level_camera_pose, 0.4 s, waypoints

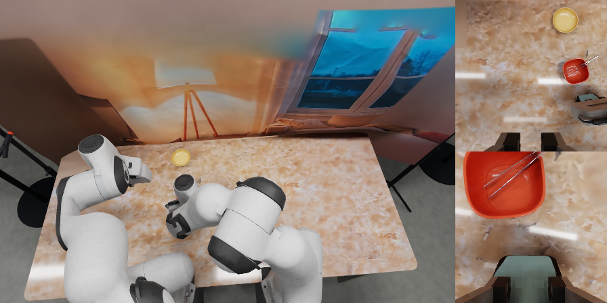R -161 1157 392, 1 100 0, 98 -1 22, 32. L -374 910 403, 2 100 2, 100 -2 7, 16. Camera 1235, -1 86 51, 100 2 0
R460789348501600500598499522032 L407727351502600502600498507016

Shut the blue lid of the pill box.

R461794342501600500598499522031 L407727351502600501600498507018
